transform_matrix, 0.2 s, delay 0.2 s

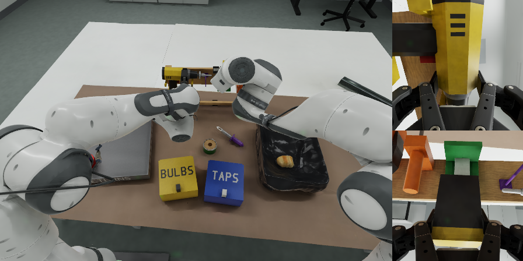R 747 -55 315, 79 4 -61, -7 100 -3, 55. L 744 137 275, 100 9 2, -1 -8 100, 55. Camera 17 7 866, 58 7 -81, 10 -100 -1
right matrix: -0.608 -0.074 0.790 0.747 -0.067 0.997 0.042 -0.055 -0.791 -0.027 -0.611 0.315; gripper: 0.055
left matrix: -0.095 -0.013 0.995 0.744 0.992 -0.084 0.093 0.137 0.083 0.996 0.021 0.275; gripper: 0.055

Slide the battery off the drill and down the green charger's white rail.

right matrix: -0.641 -0.074 0.764 0.764 -0.064 0.997 0.043 -0.049 -0.765 -0.022 -0.644 0.307; gripper: 0.016
left matrix: -0.099 -0.008 0.995 0.742 0.992 -0.083 0.098 0.138 0.082 0.996 0.016 0.272; gripper: 0.014
